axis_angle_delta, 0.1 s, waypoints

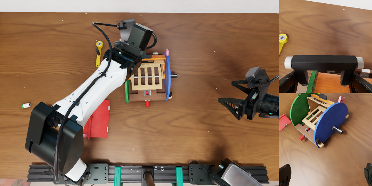R 254 -244 231, 49 69 -53, 71 -67 -21, 83. L 461 74 176, 73 8 -68, 15 -99 4, 56. Camera 63 34 786, 32 0 -95, 1 -100 0

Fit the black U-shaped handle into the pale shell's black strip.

right position: 0.0 0.1 0.1; rotation: 0.14 -0.99 0.08 0.2; gripper: 8.4
left position: -1.7 -3.8 -1.2; rotation: 0.42 -0.52 -0.74 5.4; gripper: 4.5
